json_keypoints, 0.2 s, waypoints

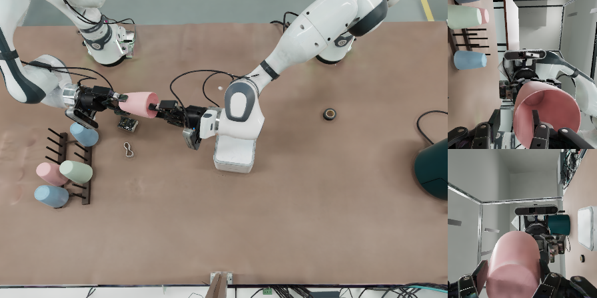R 444 -272 311, 23 96 17, 3 16 -99, 64. L 453 -204 286, -23 -97 -5, -1 -5 100, 40. Camera 873 34 1054, -35 -1 -94, 0 100 -2
{"right": {"points": [417.4, -387.0, 290.8, 443.0, -278.8, 352.5, 445.8, -264.9, 269.3]}, "left": {"points": [480.6, -87.0, 292.3, 452.5, -205.1, 316.3, 452.9, -202.1, 256.4]}}

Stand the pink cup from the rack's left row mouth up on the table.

{"right": {"points": [417.4, -387.0, 290.8, 443.7, -275.5, 333.0, 445.2, -268.1, 288.8]}, "left": {"points": [480.6, -86.8, 292.2, 453.5, -204.1, 296.3, 453.6, -203.1, 276.2]}}
